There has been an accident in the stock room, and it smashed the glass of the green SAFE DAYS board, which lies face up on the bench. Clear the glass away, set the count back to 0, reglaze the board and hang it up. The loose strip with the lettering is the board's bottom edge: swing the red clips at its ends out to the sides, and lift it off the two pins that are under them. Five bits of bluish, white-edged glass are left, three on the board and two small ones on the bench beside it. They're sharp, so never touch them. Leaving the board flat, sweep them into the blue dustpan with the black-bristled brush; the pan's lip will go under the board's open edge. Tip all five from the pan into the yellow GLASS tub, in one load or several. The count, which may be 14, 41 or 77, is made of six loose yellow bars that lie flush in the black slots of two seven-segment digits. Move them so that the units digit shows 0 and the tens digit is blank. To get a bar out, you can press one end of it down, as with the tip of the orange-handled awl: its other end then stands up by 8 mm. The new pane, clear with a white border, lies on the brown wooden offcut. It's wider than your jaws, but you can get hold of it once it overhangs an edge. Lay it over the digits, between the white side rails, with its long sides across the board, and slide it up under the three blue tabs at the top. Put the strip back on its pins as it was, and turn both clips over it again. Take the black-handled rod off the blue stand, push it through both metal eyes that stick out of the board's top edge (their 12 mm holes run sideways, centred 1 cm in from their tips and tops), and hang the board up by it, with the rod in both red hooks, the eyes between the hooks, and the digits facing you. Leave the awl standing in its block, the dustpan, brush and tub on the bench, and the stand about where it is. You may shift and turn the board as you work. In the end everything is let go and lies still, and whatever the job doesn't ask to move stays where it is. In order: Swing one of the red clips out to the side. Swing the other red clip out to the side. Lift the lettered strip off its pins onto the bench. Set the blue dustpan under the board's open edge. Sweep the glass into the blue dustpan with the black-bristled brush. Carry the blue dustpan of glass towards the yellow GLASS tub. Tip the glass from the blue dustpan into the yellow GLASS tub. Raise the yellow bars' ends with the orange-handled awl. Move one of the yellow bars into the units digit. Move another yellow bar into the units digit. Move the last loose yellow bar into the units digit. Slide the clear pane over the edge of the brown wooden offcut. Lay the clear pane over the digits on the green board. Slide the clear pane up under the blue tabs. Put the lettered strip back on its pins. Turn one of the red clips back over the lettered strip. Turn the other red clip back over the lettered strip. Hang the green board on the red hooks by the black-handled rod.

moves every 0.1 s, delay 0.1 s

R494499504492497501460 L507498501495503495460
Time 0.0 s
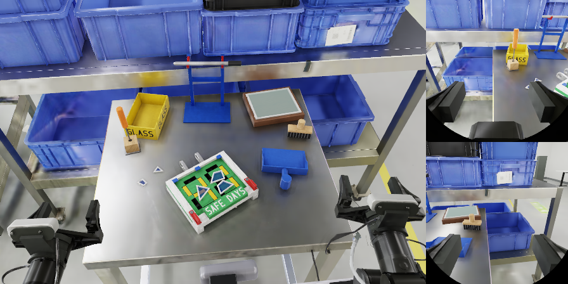C549 R581651355505507600400500505086 L427654342495516599400502495086

R489498507484494503460 L515497502490506490460
R485494510480492503460 L521493504487508485460
R483488511480492503460 L523485505487508482460
R480489512480491503461 L524483505487507482462
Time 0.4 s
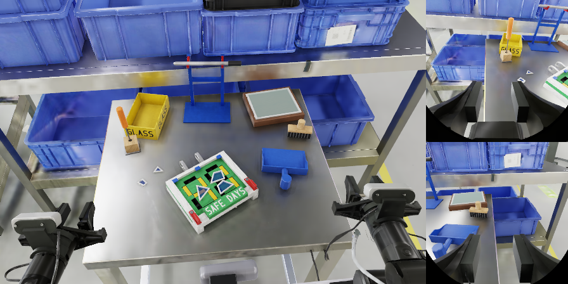C549 R577652357498525597400499499030 L431656343503529596401510500030

R478491512480490502478 L524484505486506482479
R476493512480490502500 L525486505485505483500
R475493511480489501500 L526487505484505484500
R472494510480488501500 L528487504483504485500
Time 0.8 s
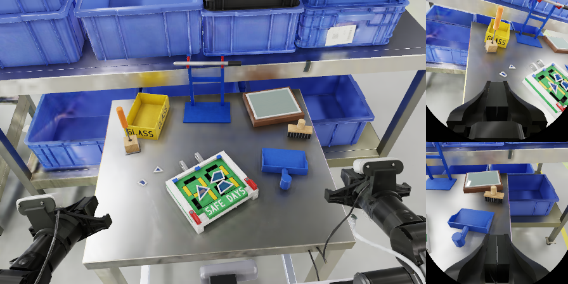C549 R570651359487547587401496488000 L438653344515543589404528503000

R470495510481487501500 L530487504482503485500
R467496508481486502500 L532488503481501486500
R465496506481485502500 L531489503481500489500
R463496503481484502500 L530491503481498491500
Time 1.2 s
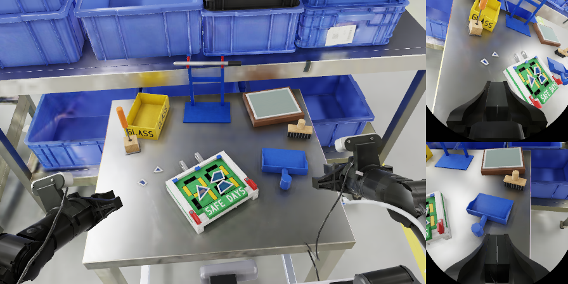C549 R560651362476565572403492475000 L448652345527557577410544499000

R462497501481484502500 L530492503481497493500
R461498499480484502500 L532493501480495495500
R460498497480484502500 L533494500479494496500
R459498494480483502500 L535495498480492498500
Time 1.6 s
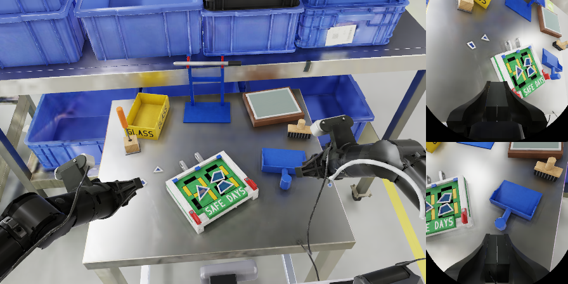C549 R549651363465579551409485462000 L459651346531571563415550485000

R458498491480482502500 L537497495480492500500
R460498487481482502500 L537499492482490503500
R462496485482482503500 L536500490483489505500
R471495485485486503500 L524499491488490505500
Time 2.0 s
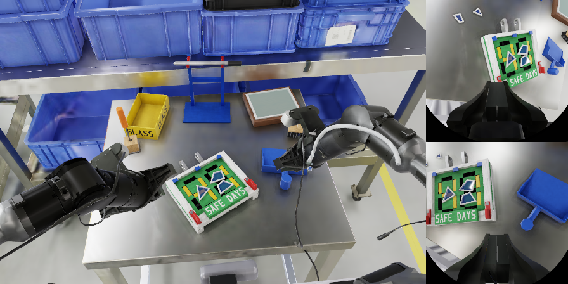C549 R537653363459587527416476450000 L474652345528584547417545467000

R472494485486486503500 L521498489491489506500
R470493484487486504500 L523499486492489507500
R472492484488487504500 L520499487493489507500
R481501484490491501500 L513504494496492504500
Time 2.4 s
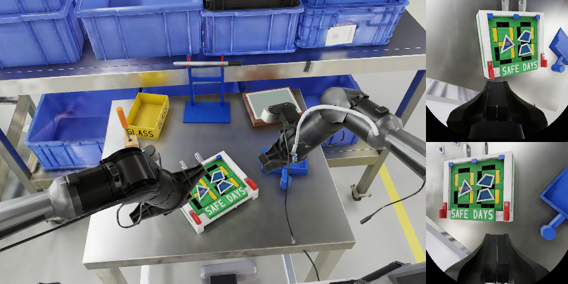C549 R528654363456589511423469444000 L486654342520591538419537454000

R490508485492494499500 L506508501499495502500
R495505485493496499500 L499503503501497501500
R496505489495498499500 L500503504
R496506491496499499500 L499505503501499501500
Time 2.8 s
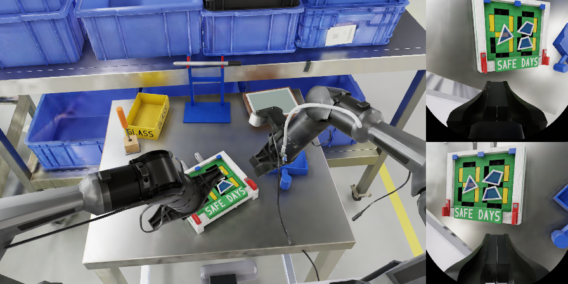C549 R524658362457590504425467442000 L492658342519592535421535449000

R496506492496499499500 L499506503
R497503491496499499500 L496502502
R497501490496499500500 L494500502501499501500
R497499489496499500500 L494499501
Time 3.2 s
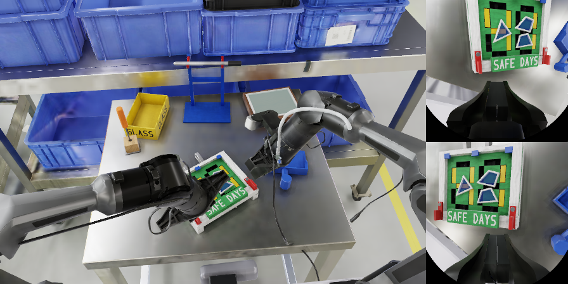C549 R523662364459591504424469442000 L495662343520592535421536450000

R498499489496499500500 L494499501
R498499490496499500500 L494499502
R498500490497499500500 L494499501501499501500
R498499490497499500500 L493499501
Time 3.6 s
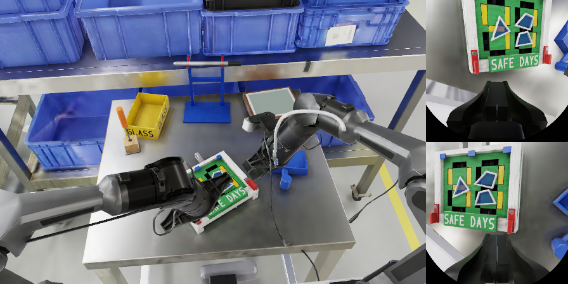C549 R523664365460592504424470443000 L497665344521592534422536450000

R499497488496499500500 L492496501
R499494488496499500500 L490494501
R500492487496498501500 L489492501501498502500
R500491487497498501500 L488492501501498502500
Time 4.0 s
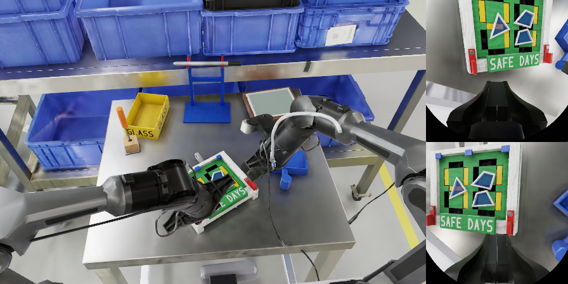C549 R522666365461592504423471443000 L498666344521592534421537450000

R500491487497498501500 L488492501501498502500
R499491487496498501500 L489491500501498502500
R500492488497498501500 L490492500
R499492491 L492493500
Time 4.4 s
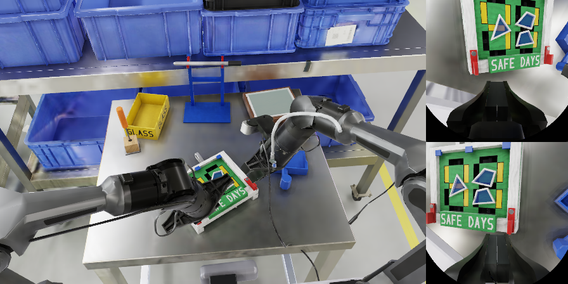C549 R523666364462592502424470443000 L497666344520592534422536450000

R499493495 L495495501
R499496497 L498497501
R499498499 L500498501
hold
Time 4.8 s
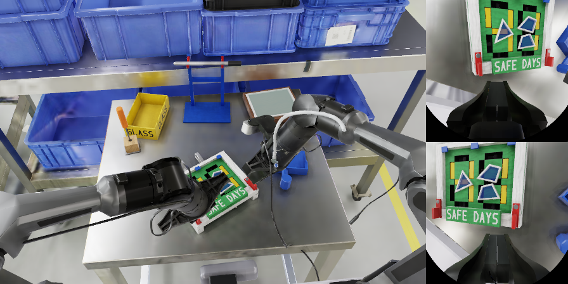C549 R523664362461592501424469443000 L495665344519592535422536449000

hold
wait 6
R499507502499501499500 L502506500
R499513504 L504512500
R499517504498501499500 L504516501500501501500
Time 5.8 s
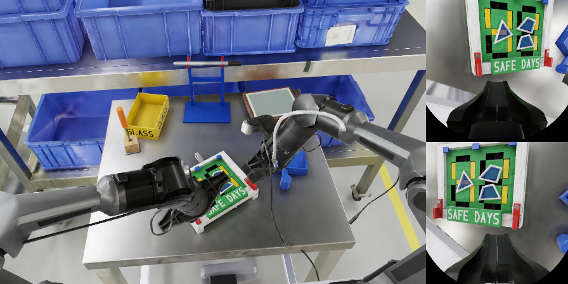C549 R522664362461592501425469442000 L495664344519592535422536449000

R499520503 L503520500
R500521501497501498500 L501521499499501503500
R501521500497500498500 L500521498499501503500
R501520500498500498500 L500520498
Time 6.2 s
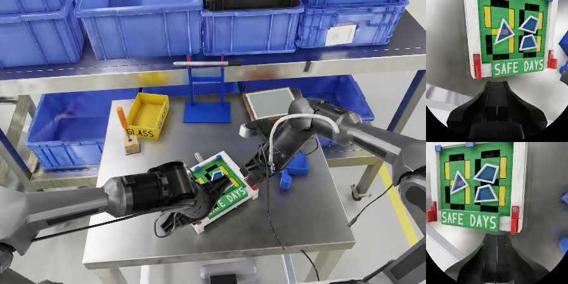C549 R522669363462592499423468444000 L496669345518592535421535449000

R501520499 L500520498
R502520500499500498500 L500520497
R503520500 L500520497
R505516501 L499514496
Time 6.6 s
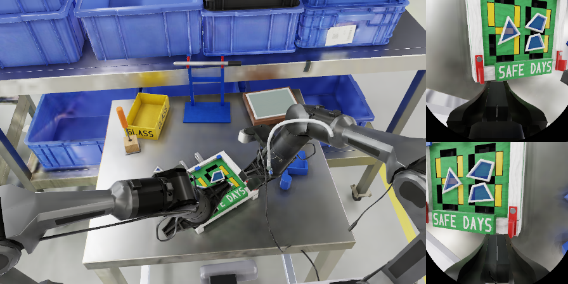C549 R522673363463593499423468444000 L496673345517592535421534449000

R507511502499501499500 L498508495
R509507503 L495506493
R512505505498500499500 L492506491
R512504507 L489505491
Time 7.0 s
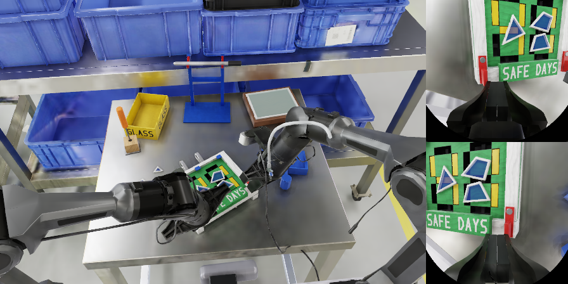C549 R523675363463593499423468444000 L495675344516592535421534449000

R512503508 L488505493
R510503510 L486505495498501500500
R509503512 L485506497
R506503513 L486507500
